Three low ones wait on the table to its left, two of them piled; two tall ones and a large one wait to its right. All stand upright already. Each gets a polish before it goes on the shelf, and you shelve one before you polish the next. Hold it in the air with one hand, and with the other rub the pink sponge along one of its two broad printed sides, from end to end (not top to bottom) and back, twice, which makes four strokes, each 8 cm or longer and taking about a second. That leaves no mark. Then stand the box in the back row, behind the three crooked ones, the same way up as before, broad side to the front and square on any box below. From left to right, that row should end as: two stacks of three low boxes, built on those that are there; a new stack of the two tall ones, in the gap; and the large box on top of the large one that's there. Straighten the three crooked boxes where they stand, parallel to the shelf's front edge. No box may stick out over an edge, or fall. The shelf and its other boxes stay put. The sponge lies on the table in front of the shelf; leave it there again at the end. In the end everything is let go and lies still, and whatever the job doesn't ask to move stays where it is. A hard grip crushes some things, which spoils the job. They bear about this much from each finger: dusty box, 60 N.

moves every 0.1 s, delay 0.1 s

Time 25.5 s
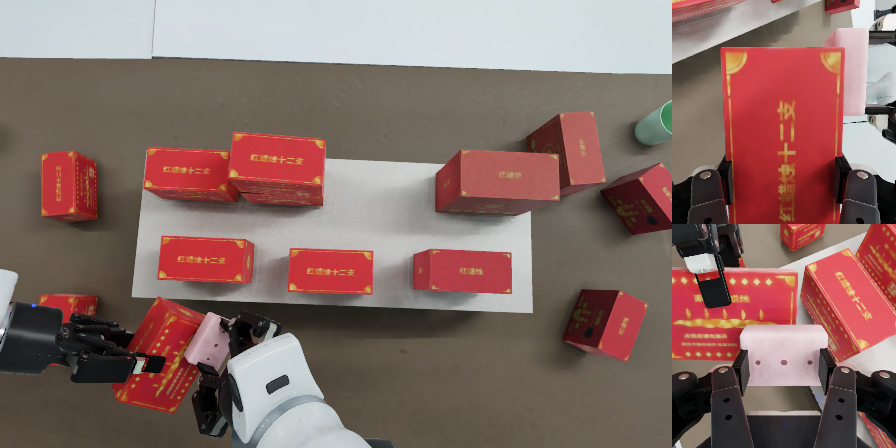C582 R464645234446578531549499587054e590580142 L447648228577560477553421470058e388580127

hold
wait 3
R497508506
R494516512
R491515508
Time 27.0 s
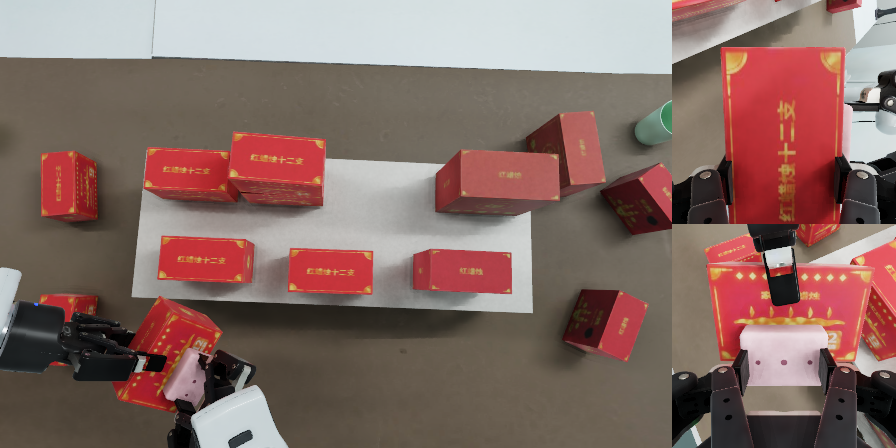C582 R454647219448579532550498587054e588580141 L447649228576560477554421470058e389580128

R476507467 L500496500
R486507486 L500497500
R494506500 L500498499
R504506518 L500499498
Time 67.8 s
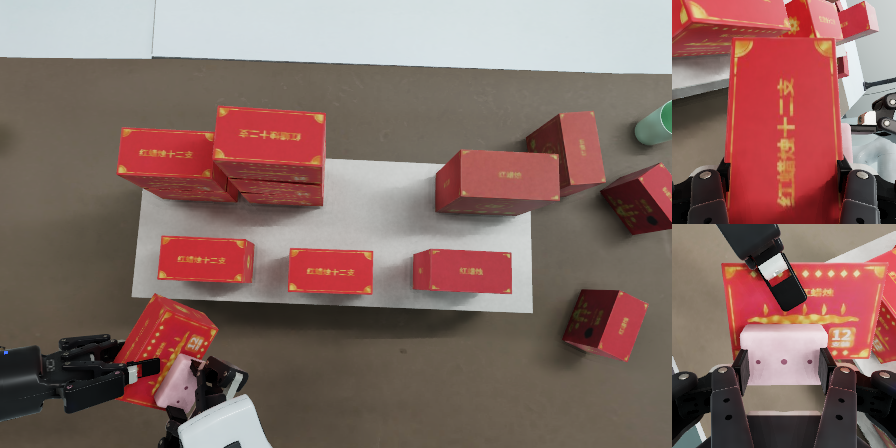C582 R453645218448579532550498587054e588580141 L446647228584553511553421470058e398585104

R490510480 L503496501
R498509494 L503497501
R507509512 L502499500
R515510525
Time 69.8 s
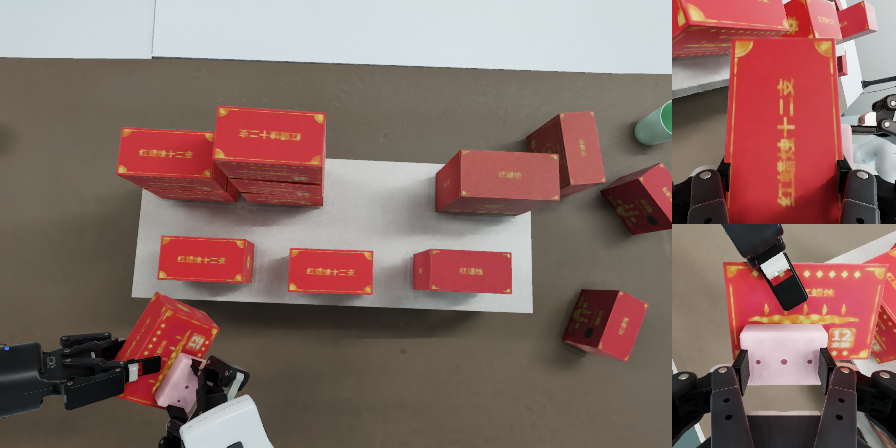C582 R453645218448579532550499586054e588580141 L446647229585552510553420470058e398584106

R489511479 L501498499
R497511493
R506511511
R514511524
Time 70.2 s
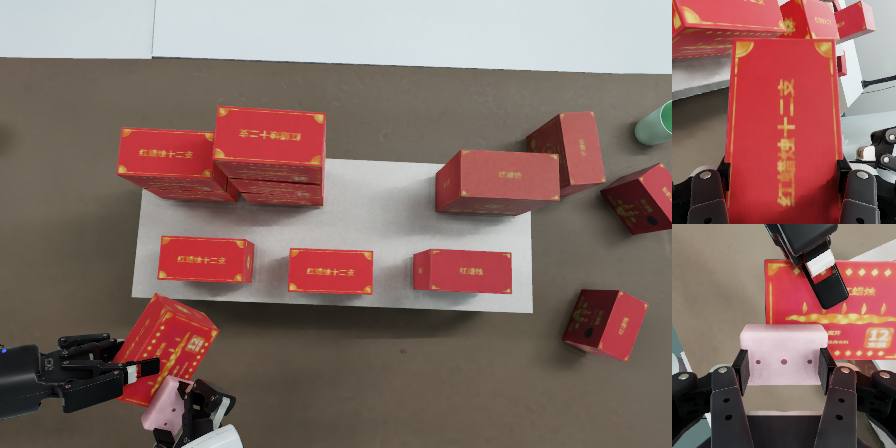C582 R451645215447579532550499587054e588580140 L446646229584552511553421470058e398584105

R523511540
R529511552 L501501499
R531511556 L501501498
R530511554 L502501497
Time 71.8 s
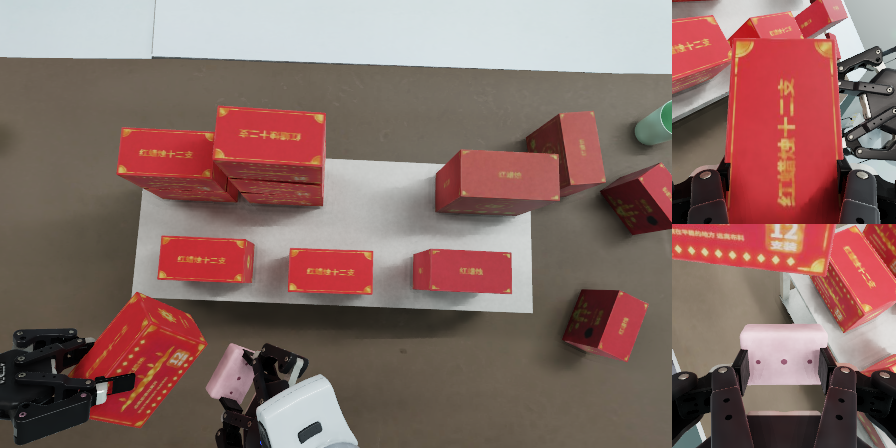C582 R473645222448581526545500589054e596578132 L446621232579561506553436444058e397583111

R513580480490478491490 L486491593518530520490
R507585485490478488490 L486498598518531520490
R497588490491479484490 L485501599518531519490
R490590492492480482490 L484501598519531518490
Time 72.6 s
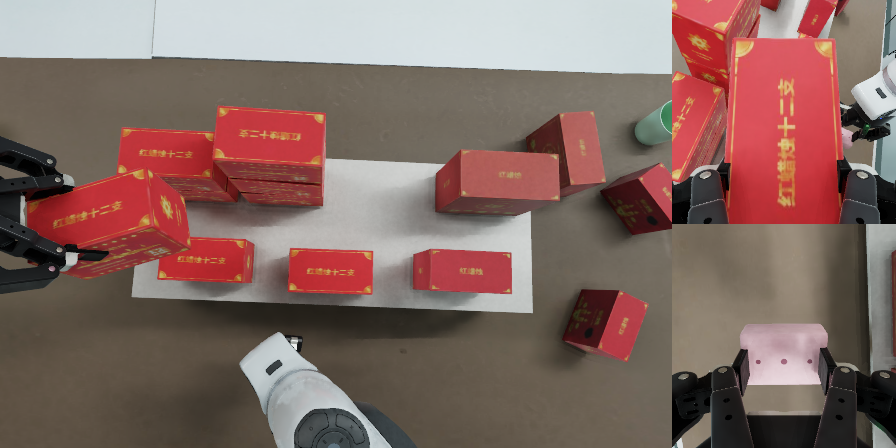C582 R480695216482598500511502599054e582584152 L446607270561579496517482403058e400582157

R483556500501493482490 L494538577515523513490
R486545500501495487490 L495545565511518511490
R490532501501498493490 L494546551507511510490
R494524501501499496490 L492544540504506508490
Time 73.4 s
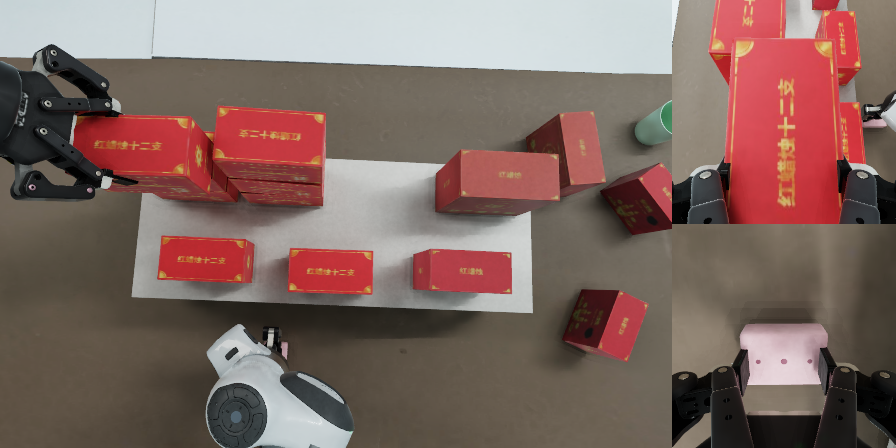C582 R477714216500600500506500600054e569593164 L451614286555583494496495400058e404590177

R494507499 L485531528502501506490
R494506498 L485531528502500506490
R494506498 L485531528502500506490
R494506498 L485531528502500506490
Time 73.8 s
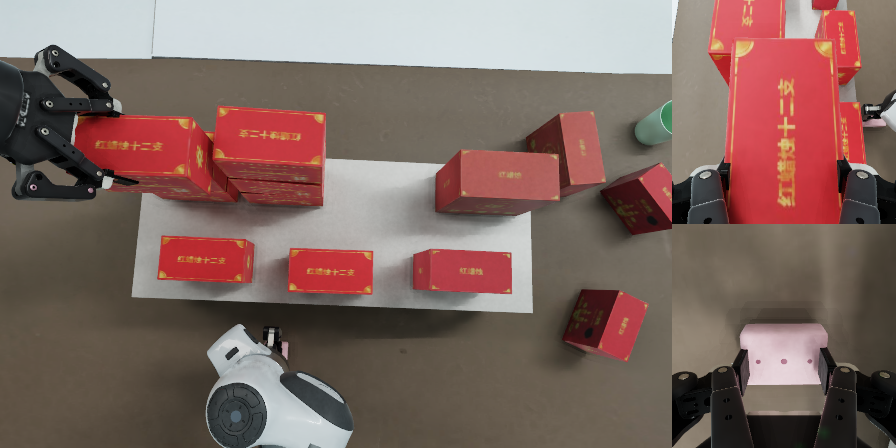C582 R477714216500600500505500600054e568593164 L450614286554584494496496400058e404591177

R495505499 L488528525502500505490
R497503501 L492524519500500503490
L495518513
R500499502 L497511506
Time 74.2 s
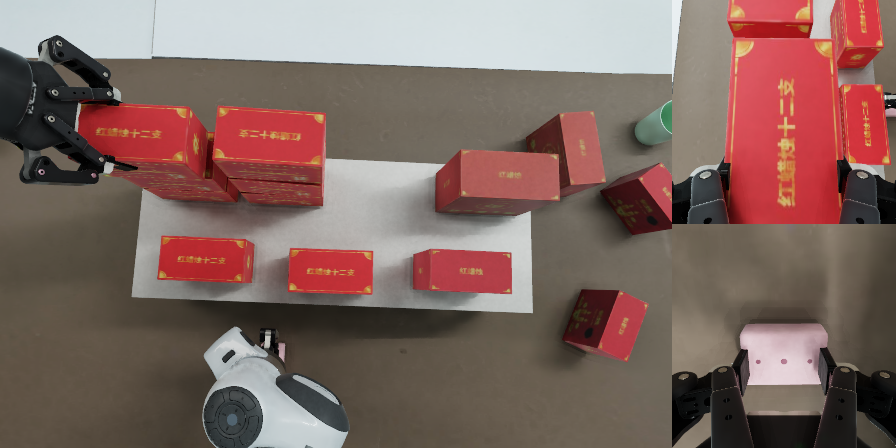C582 R475716216500600501505499600054e567593164 L448620292551586496496498400058e404593180

R501498501 L499504502
L500499498
R501499499 L500497495
R502499499 L500497495
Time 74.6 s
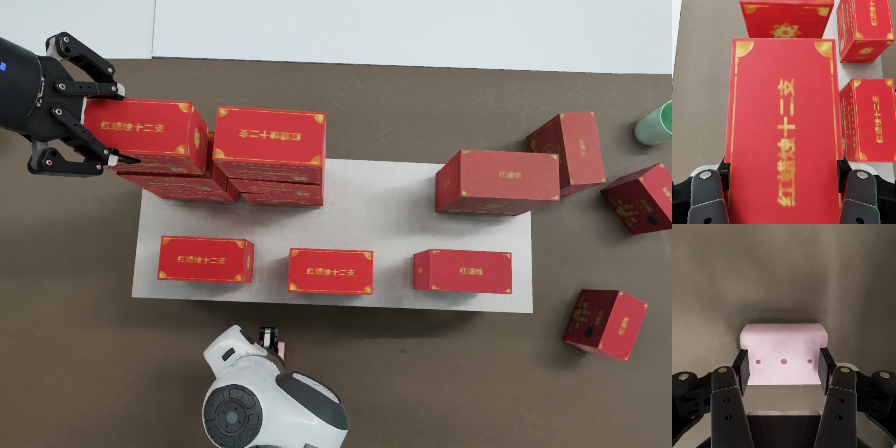C582 R475716216499600501505499600054e567594164 L447622294551586496496498400058e404594183

R502499499 L500499495
R502499499 L500499495
R502499499 L499500495
R502499499 L499500495
R502499499 L499500495
R502499499 L500499495
R502499499 L500499496
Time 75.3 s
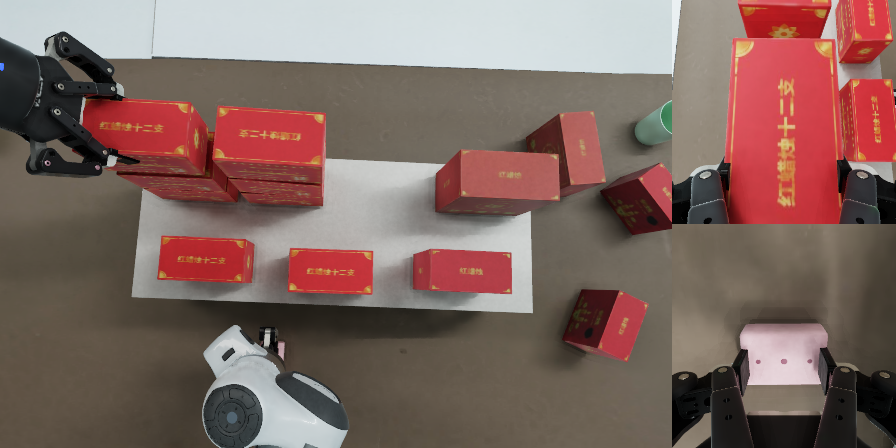C582 R475716216499600501505499600054e567594164 L447622293551586496495498400058e404594182

R502499499 L500500497
R502499499 L500501498
R502499499 L500502498
R502499499
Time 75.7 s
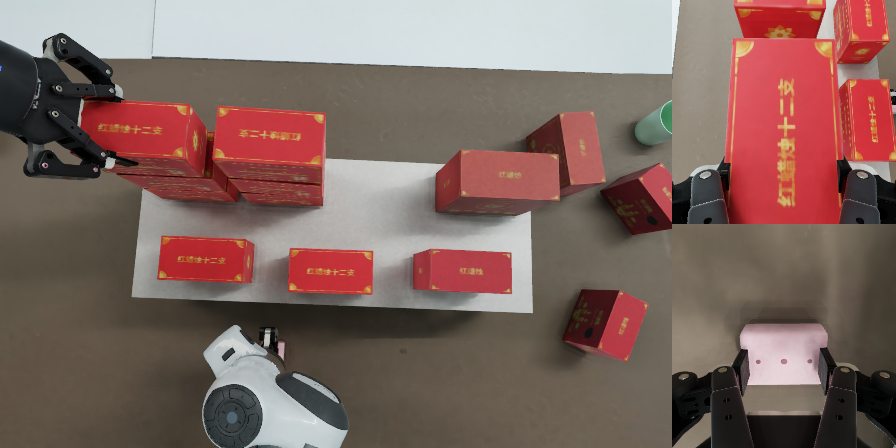C582 R475716216499600501505499600054e567594164 L447621293551586495495497400058e404594182

R502499499
R501499499
R501499499
L501499502
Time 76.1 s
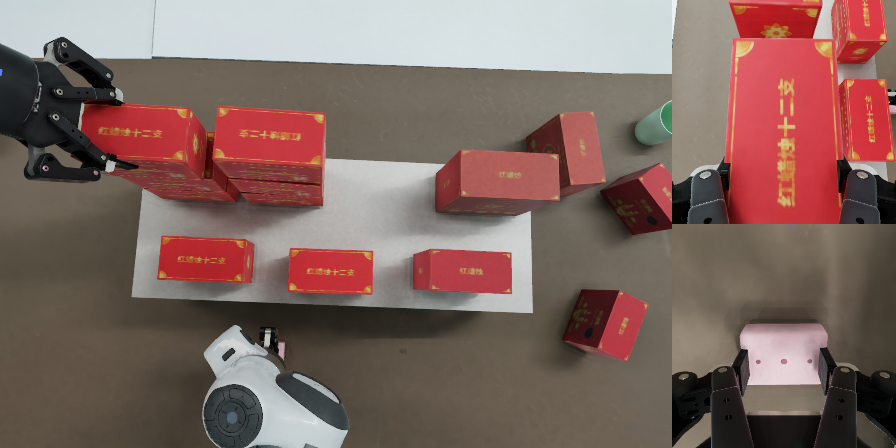C582 R475716216500600501505499600054e567594164 L447622292551586495495496400058e404593181

L501500502
L501500502
L501500503
L501500502
L500500502
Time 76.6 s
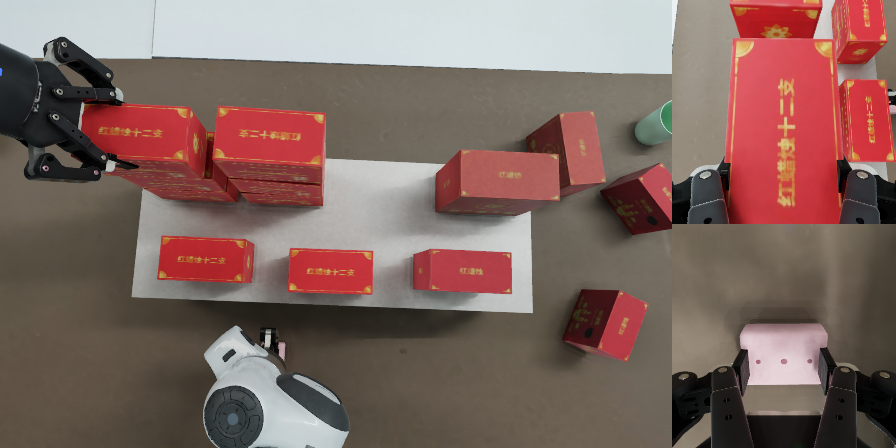C582 R476715216500600501505499600054e567593164 L447621292551586495496497400058e404593181

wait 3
R500501500 L504501501
R500502500 L509502501
R500503500 L509503501
R500504500 L508505501
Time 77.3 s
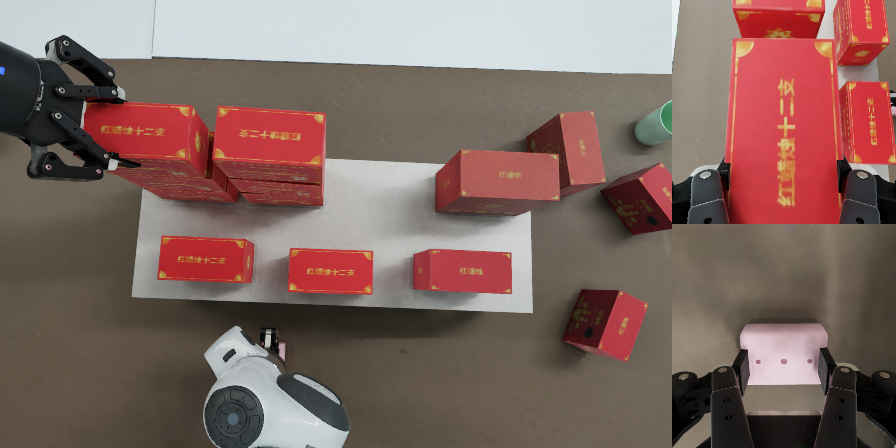C582 R476716216500600501505499600054e567593164 L449621292551586495496497400058e404593181

R499503501500500500534 L505505501
R499502501500500500534 L503505501
R498501501500500500534 L502504501500500501531
R498500501500500500527 L501502500500501501531
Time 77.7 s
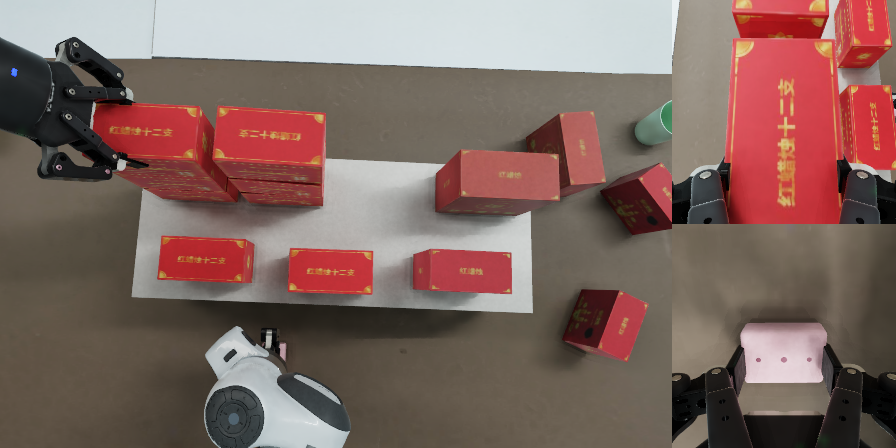C582 R476716216500600501505499600066e567593164 L449623293551586495496497400058e405593181

R500492501500500500515 L501500500500501501531
R503483502 L501499500500501501524
R516470502 L500491500500501501511
R529460502500502501500 L498483500
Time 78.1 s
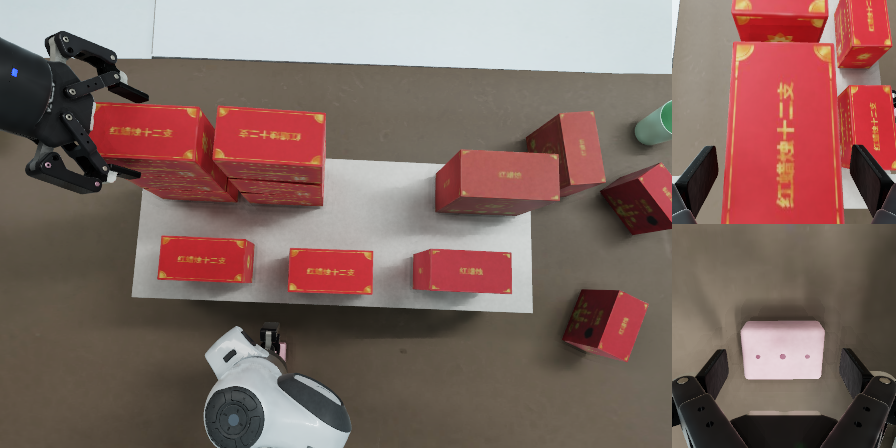C582 R477713216500600501505499600087e570591162 L450622293551586496496497400088e405593181

R550458501501510504500 L497468497
R568460498501518507500 L495457493499501501500
R582468494501525509500 L496458486500500503500e500508511
R588474494503531510500 L499465482501500504500
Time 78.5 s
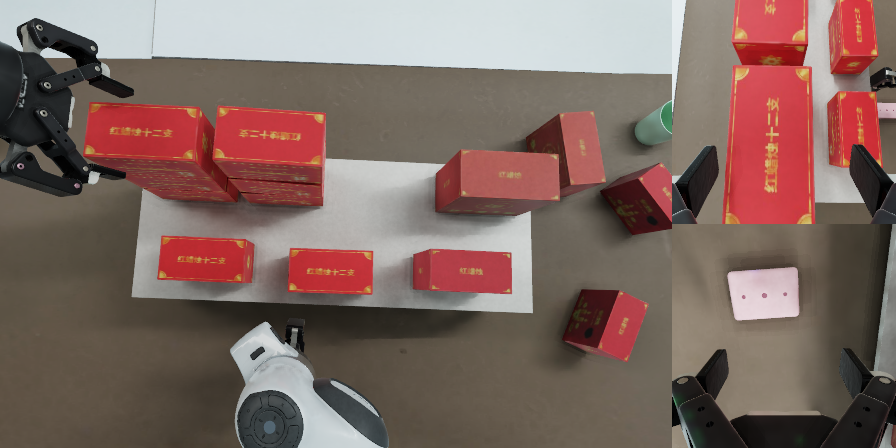C582 R493702219497600503517497599087e581585154 L449609289550586498497499400088e405593180

R590481494504535510500 L505484470501499507500
R589484494504536510500 L509497457501499510500
R587486495504537511500 L515515440502498512500
R585486498505537511500 L518528428503497513500
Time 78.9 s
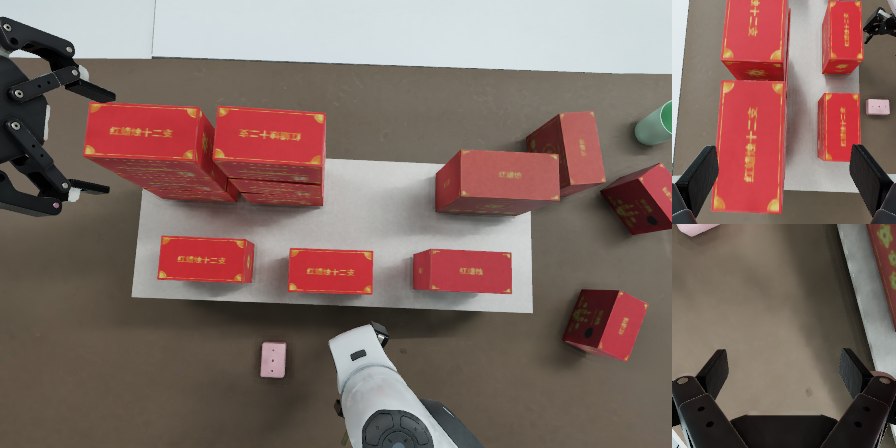C582 R521697220494599509549495587087e597579137 L451604282543590502499502400088e405588171

R584485500505537510500 L518544419502498513500
R583484501505538510500 L517555414501498513500
R581482503504538509500 L513563416501499513500
R580481505505538509500 L510567422501499513500
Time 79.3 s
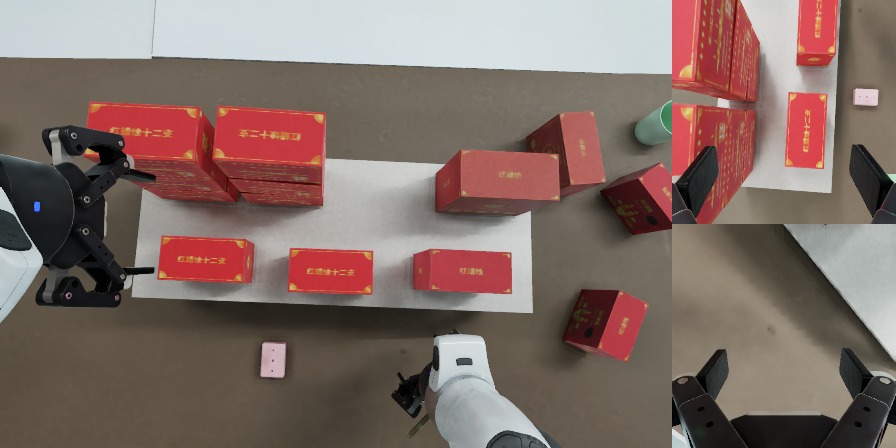C582 R545695221493599516574494567087e607579121 L458613263531595505501505400088e404580150

R579480507505538508500 L507569428500499513500
R580480508504538507500 L506569433499499512500
R581479509504538506500 L503570439499500512500
R582479511503538505500 L501570444498501512500
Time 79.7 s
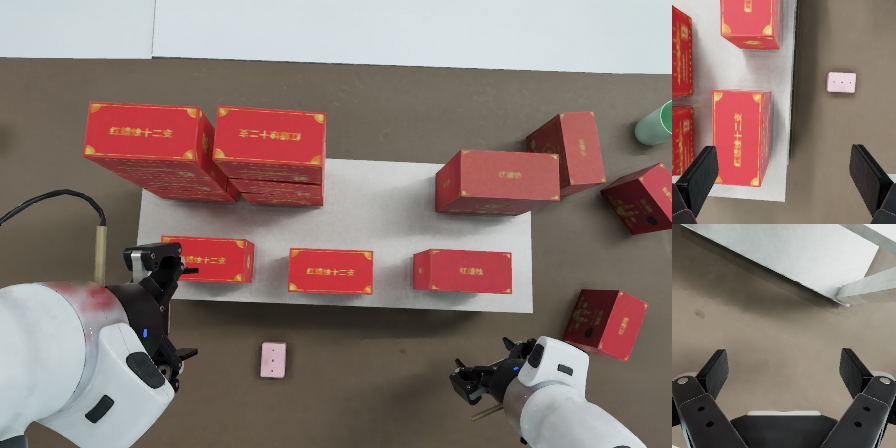C582 R574690224496597523596497529087e609583105 L463635239516599505500505400088e401579130

R582479513503538504500 L497572451497502512500
R582479515503538503500 L495574456497502511500
R581481516502538502500 L492576464497502509500
R581482518502538502500 L489577469497501506500
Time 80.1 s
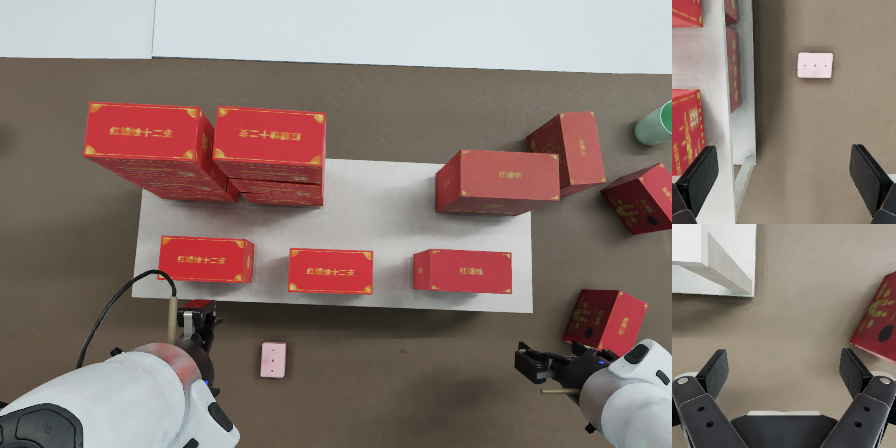C582 R601686227504597525600498491087e604586099 L463658225503600501496501400088e400580122

R574485519501533502500 L489577474498501503500
R569490520501529502500 L490577476
R555499519499520502500 L494569480
R545505520499513502500 L499562482
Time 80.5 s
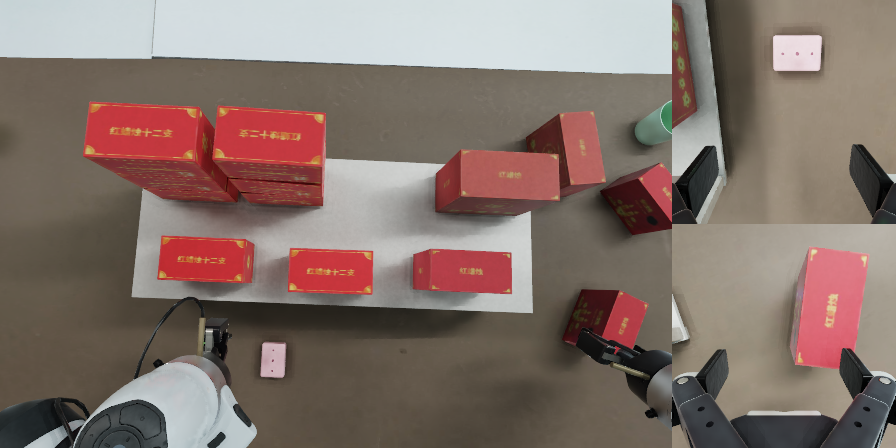C582 R623683229512596525592498462087e598585101 L460683218500600500495500400088e400580121

R531510520499507502500 L505549487
R522512519500504502500 L509540491
R515512517 L513530496498498499500
R512511515 L515524499497498498500
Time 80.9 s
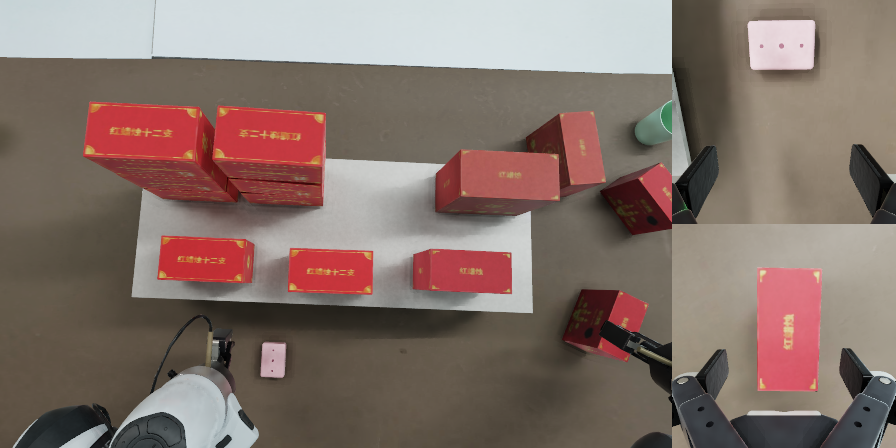C582 R630687231512596523590499457087e598583107 L459697214499600502494502400088e401580122

R509506514 L516520501497498498500
R507503513 L516518502497498498500
R506500512 L514513502496498499500
R505499512 L512509502496498499500
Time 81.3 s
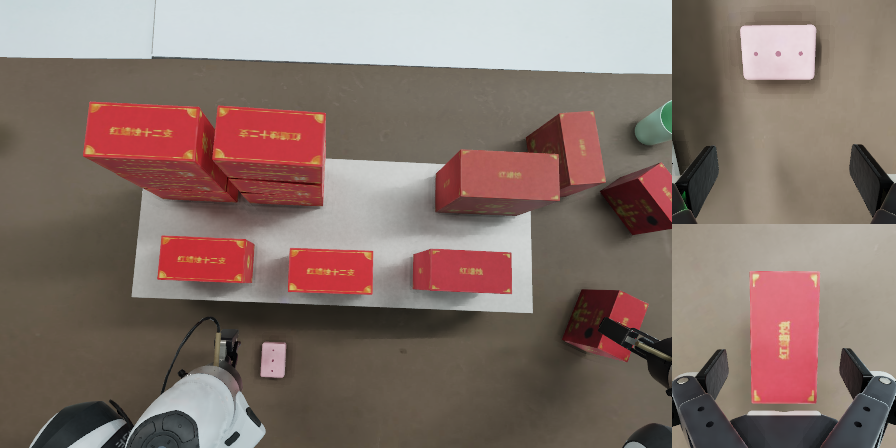C582 R631689231512597523590499456087e599582110 L461701214499600502494502400088e402579124

R505498512 L511505503497498499500
R505498512 L510502504497499498500
R505499510 L510502504497499498500
R503500508 L510502503497499498500
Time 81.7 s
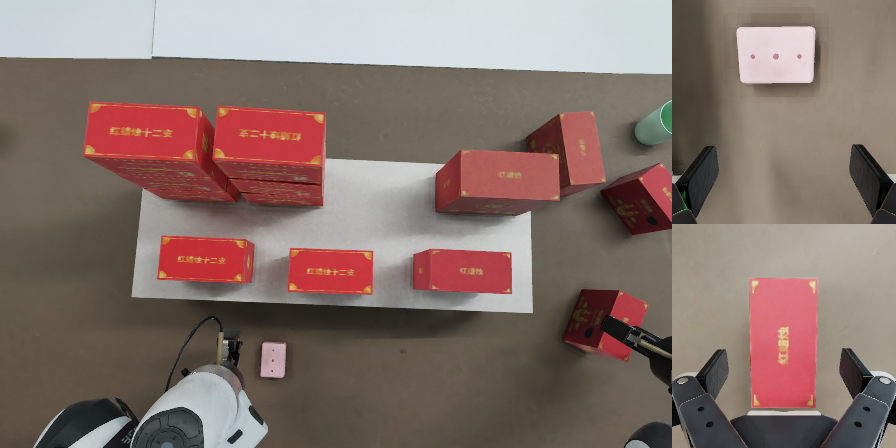C582 R632688233512596524590499456087e599581111 L461702214499600502495502400088e403579126

R500501505 L510501503497499498500
R498501503 L509501503497499498500
R496500501 L507501502
R496499499 L504500501
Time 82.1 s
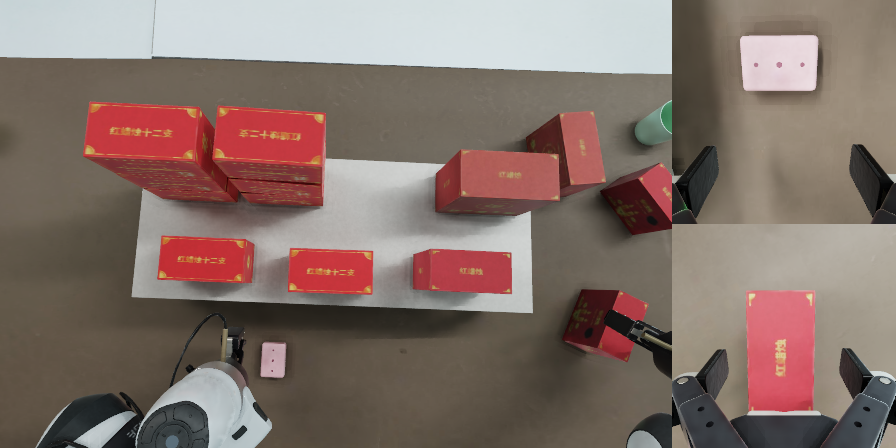C582 R633689234512596523590499456087e600581113 L463703215500600500495500400088e403579128

R497498499
R498498498 L499498498
R499498498 L498498497
R499498498 L498498497
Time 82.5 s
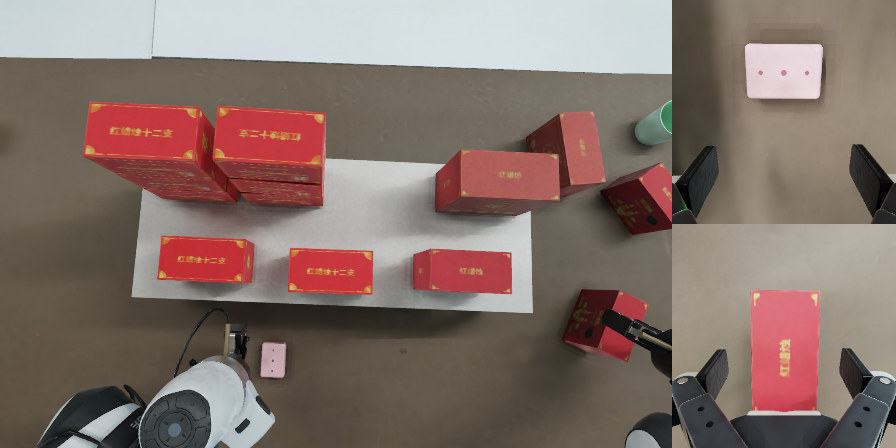C582 R633689235512597523590500456087e600580113 L464703215501600499496499400088e404579130

R499498498 L497498497
R499498498 L497498497
R499498498 L497498498
R499498498 L497498498
R499498498 L498497499
R499499498 L498497499
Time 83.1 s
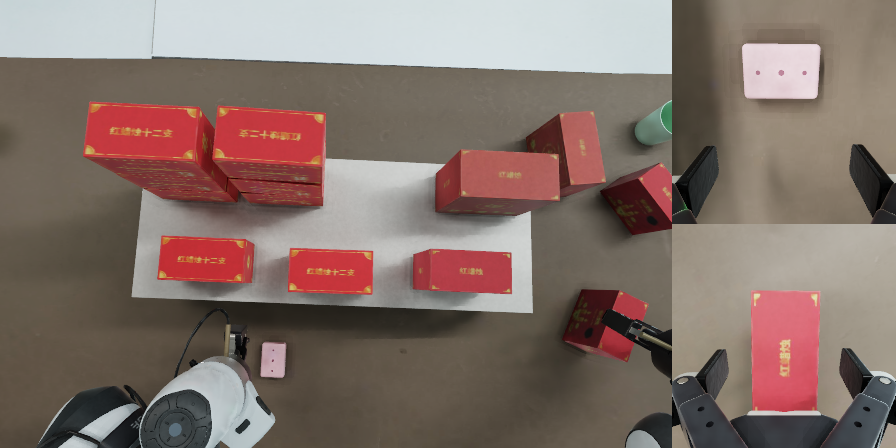C582 R633688235512596524590500456087e600580113 L464703215501600498496499400088e404579130

R499500497 L498497499
R499501497 L498497499
R499502497 L498498499
R500502498 L498499499
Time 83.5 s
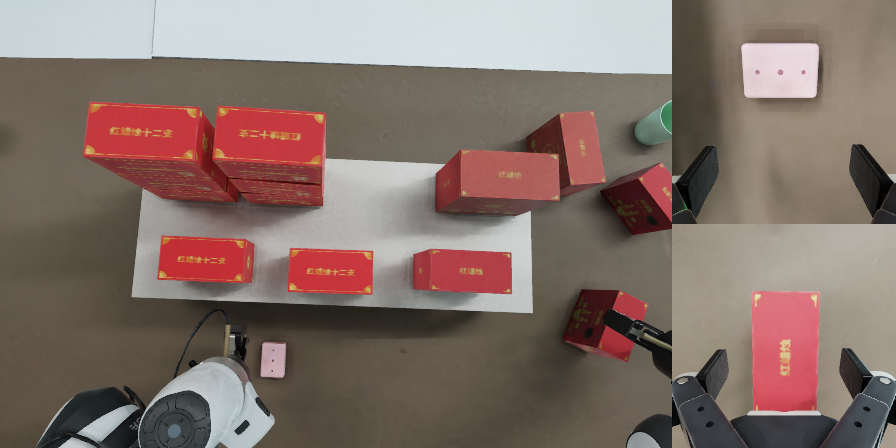C582 R633688235512596524590500456087e600581112 L464702214501600499495499400088e404579129

R500501498
L498502499
L498502499
L499502500
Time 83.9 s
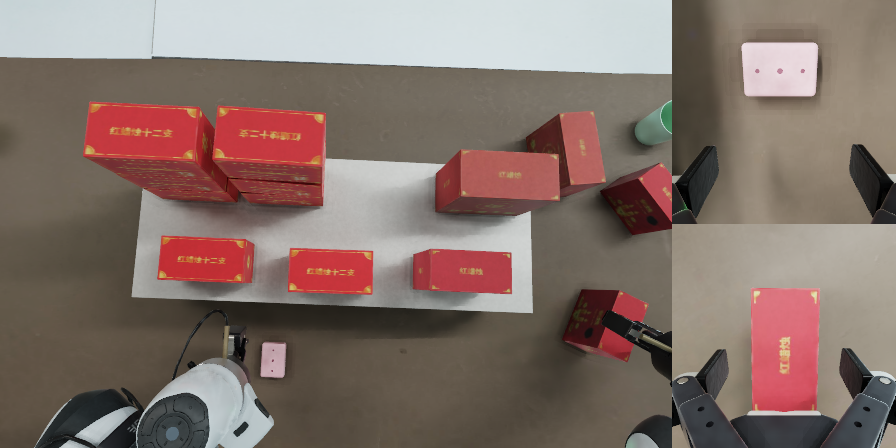C582 R632688234512596524590500456087e600581112 L463702214501600499495499400088e403579129

hold
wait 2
R500512500 L509506502
R500525500 L518511502
R500533501 L529518502
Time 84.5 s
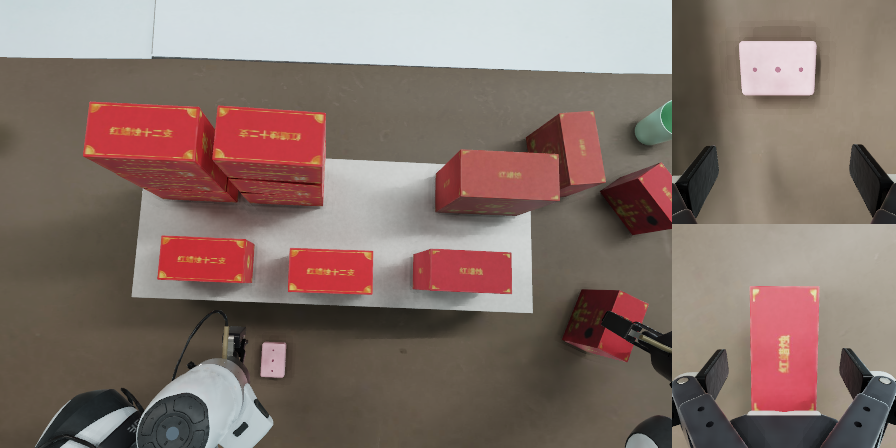C582 R632690233512597523590500456087e600581113 L464702214501600499495499400088e404579129

R501538504 L538525503
R503534506 L538529503
R504527508 L536530505
R505518509499501499484 L528526507
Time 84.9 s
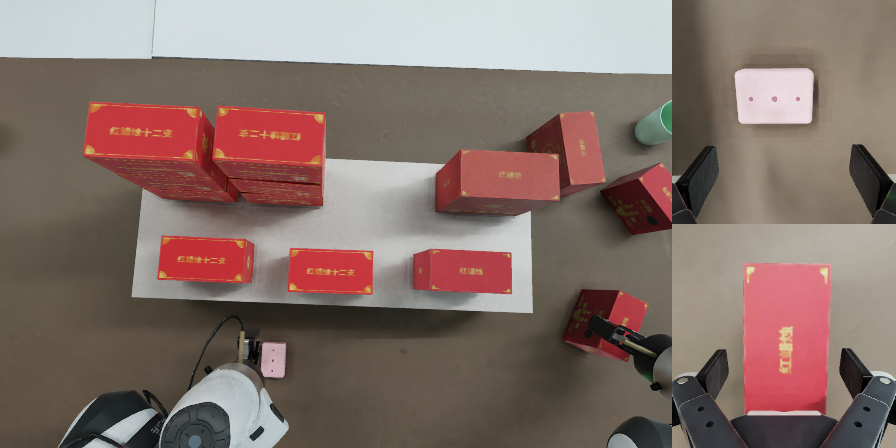C582 R631698232511596524590501457087e601580115 L470707213502600500494500400088e406579133

R506510509500501499483 L522523509
R506506509500501499460 L517523509
R506503509500501499460 L514525509
R506502508500501499460 L512526508
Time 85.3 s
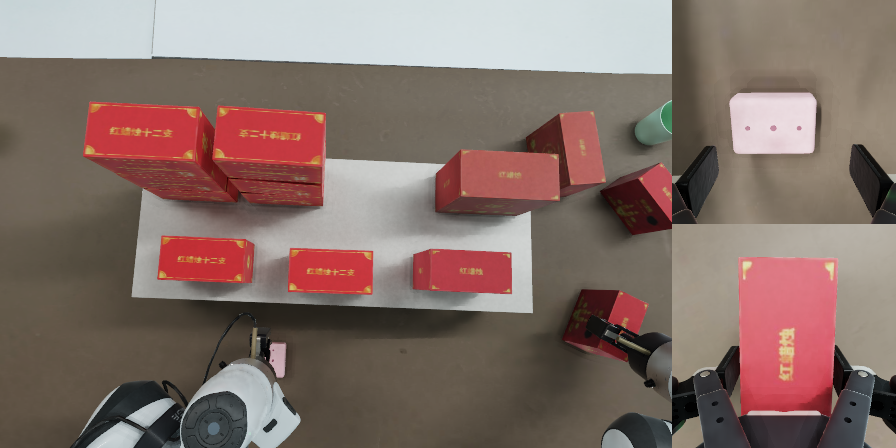C582 R631699232511597524590500457063e601580117 L473711213502600499495499400088e408579138

R505502508500501499460 L511526507
R505494508500501499460 L510523507
R504485507500501499460 L510519506
R497467505497498501460 L509515506
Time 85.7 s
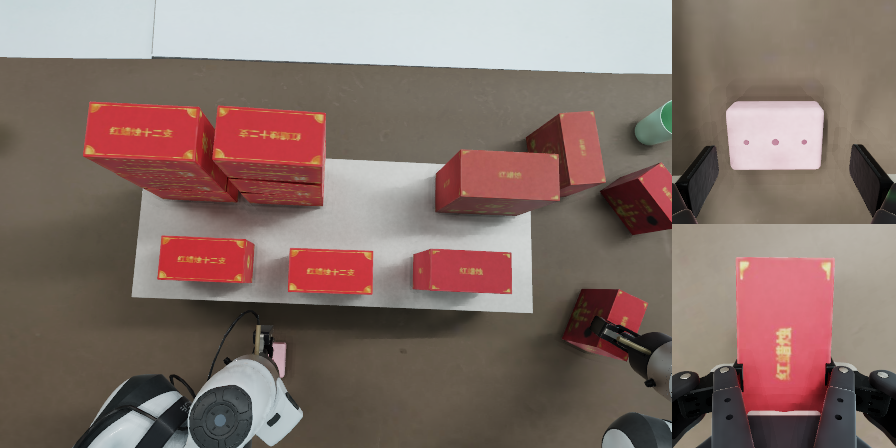C582 R631699232511597523590500457053e601580116 L474715213502600498495498400088e410579141

R491449503494495503460 L509512506
R474432500491488509490 L509510506501500502490
R460423497488482515490 L509510506501500502490
R445425493487478519490 L509509505501500502460
